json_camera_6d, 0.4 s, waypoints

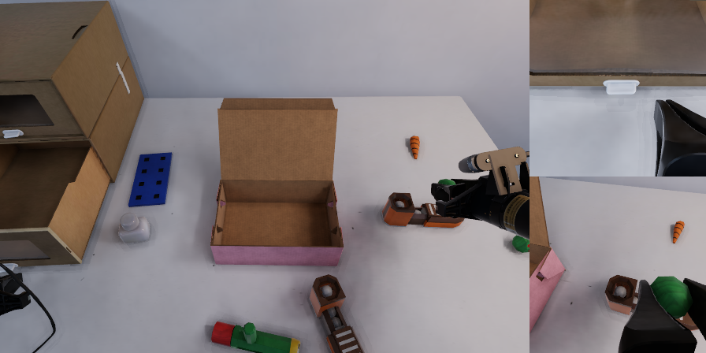R 319 19 552, -20 -22 95, 97 -18 16, 32. L -446 186 561, -3 -11 99, 100 -4 2, 0. Camera 575, -1 -65 -76
{"right": {"position": [0.319, 0.019, 0.552], "rotation": [-0.140, -0.957, -0.254, 0.970, -0.183, 0.158], "gripper": 0.032}, "left": {"position": [-0.446, 0.186, 0.561], "rotation": [-0.040, -0.993, -0.116, 0.999, -0.043, 0.022], "gripper": 0.000}}

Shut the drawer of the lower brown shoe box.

{"right": {"position": [0.281, 0.009, 0.581], "rotation": [-0.139, -0.956, -0.257, 0.975, -0.177, 0.132], "gripper": 0.020}, "left": {"position": [-0.446, 0.186, 0.561], "rotation": [-0.045, -0.992, -0.117, 0.998, -0.050, 0.034], "gripper": 0.000}}
